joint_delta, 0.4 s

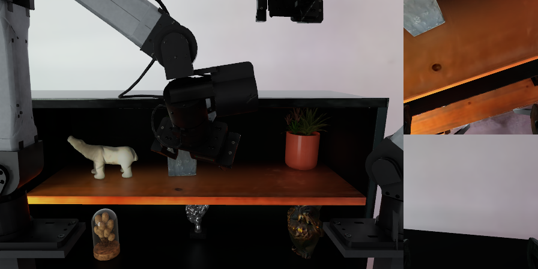R joints 38 58 66 -23 30 8, 310 -176 611, 97 12 -22, 12 -99 -1, 97. L joints -89 94 58 -46 -43 -66, 118 9 326, 69 -11 -72, -29 -95 -14, 98. Camera -415 5 494, 98 0 -22, 0 -100 0

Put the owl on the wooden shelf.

R500500500500500500501 L470647466737387529500
